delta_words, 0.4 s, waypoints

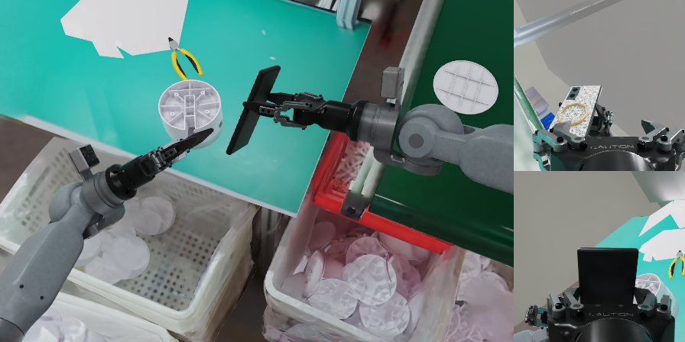R -2 644 482, -91 19 37, 41 61 68, 76. L -88 651 417, 85 -45 27, -18 -74 -65, 100. Camera 865, 0 88 47, 100 0 0

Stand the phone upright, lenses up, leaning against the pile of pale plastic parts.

R left 26 down 26 near 1 tipaway 4 cw 5 tipright 9 close 21 L left 56 up 16 near 13 tipaway 0 open 1
